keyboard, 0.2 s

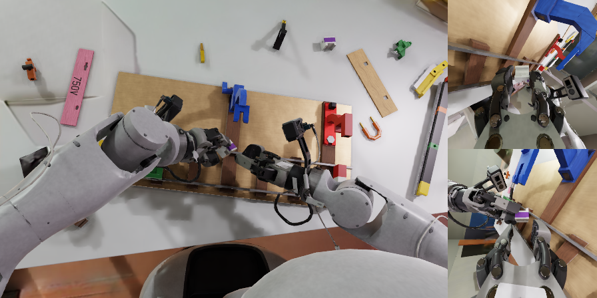R 147 772 174, -82 36 44, 53 75 39, 38. L 98 774 195, 68 72 17, 59 -66 46, 30. Camera 868, 13 96 24, 99 -14 0

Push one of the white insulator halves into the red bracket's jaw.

R> a1 L> x30
